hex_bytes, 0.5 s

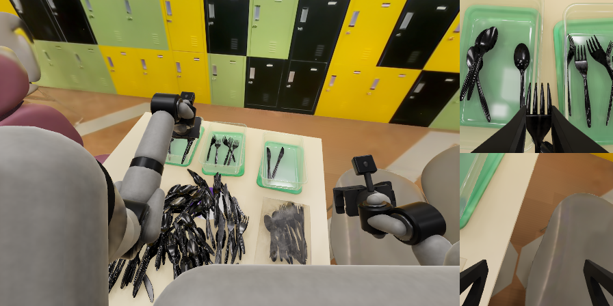R 345 523 358, 14 66 74, 98 -22 1, 89. L -132 509 584, 7 83 56, 99 0 -12, 22. Base. Camera 637, 0 72 70, 100 -1 0

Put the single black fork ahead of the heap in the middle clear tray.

800800800800800800023906AC78DD7D4899804D05800800800
